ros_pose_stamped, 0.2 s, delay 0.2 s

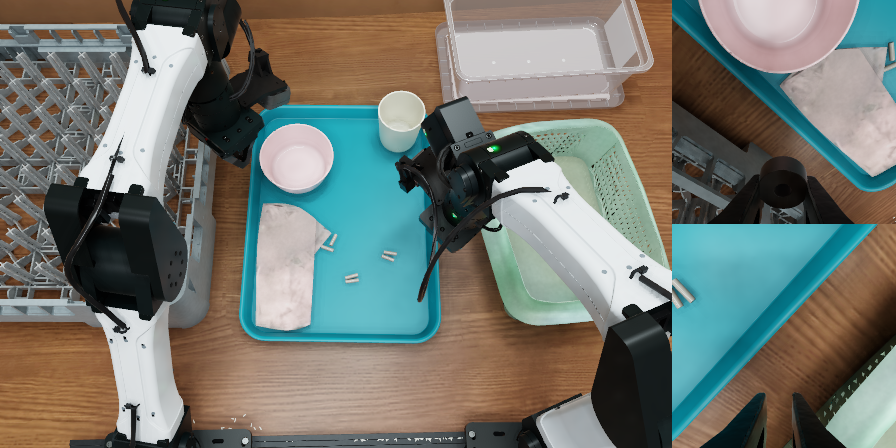R 301 -142 106, 14 0 -99, 65 -75 10, 12. L 392 157 158, -13 -11 -99, -70 -70 17, 21. Camera 9 19 868, 36 1 -93, -2 -100 -1
right_pose: {position: {x: 0.3010, y: -0.1416, z: 0.1058}, orientation: {x: 0.933, y: 0.352, z: 0.067, w: 0.028}}
right_gripper: {position: 0.0124}
left_pose: {position: {x: 0.3919, y: 0.1575, z: 0.1580}, orientation: {x: 0.921, y: -0.381, z: -0.038, w: 0.074}}
left_gripper: {position: 0.0209}

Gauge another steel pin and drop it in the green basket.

right_pose: {position: {x: 0.2755, y: -0.0626, z: 0.0387}, orientation: {x: 0.846, y: 0.533, z: -0.005, w: 0.004}}
right_gripper: {position: 0.0122}
left_pose: {position: {x: 0.3919, y: 0.1574, z: 0.1582}, orientation: {x: 0.921, y: -0.381, z: -0.038, w: 0.074}}
left_gripper: {position: 0.0000}
